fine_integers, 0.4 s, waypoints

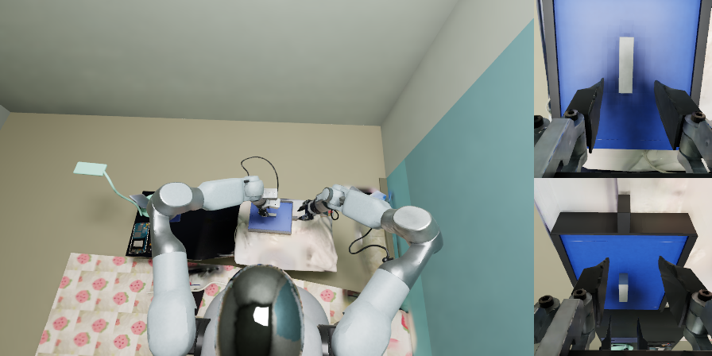R 480 -136 111, 2 43 -90, -100 3 0, 39. L 492 14 104, 0 -20 -98, -100 4 -1, 39. Camera 73 -12 1376, 43 3 -90, 5 -100 -1
47970,-13589,11139,-19393,20020,4348,3897,49202,1415,10407,20780,-21549,2226,3912

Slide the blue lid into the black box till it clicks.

47904,-14226,11625,-19410,20111,4262,3988,48219,2295,13571,20707,-21561,2177,4010
